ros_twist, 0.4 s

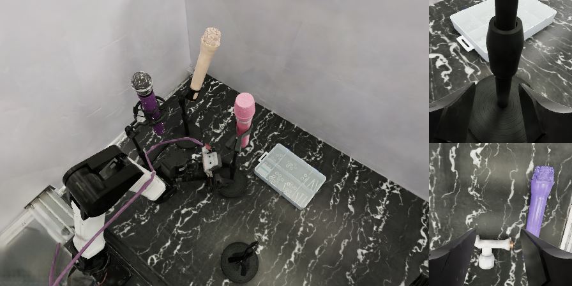R 390 -368 186, 56 7 -82, 10 -99 -1, 54. L 440 151 71, 71 -69 -12, -70 -71 -1, 52. Camera 149 -3 853, 39 29 -87, 61 -79 0

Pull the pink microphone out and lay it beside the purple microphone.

right_twist: {linear: {x: -0.025, y: 0.116, z: 0.062}, angular: {x: 0.09, y: -0.31, z: 0.16}}
right_gripper: {position: 0.055}
left_twist: {linear: {x: 0.010, y: -0.006, z: 0.000}, angular: {x: 0.00, y: 0.00, z: 0.00}}
left_gripper: {position: 0.012}
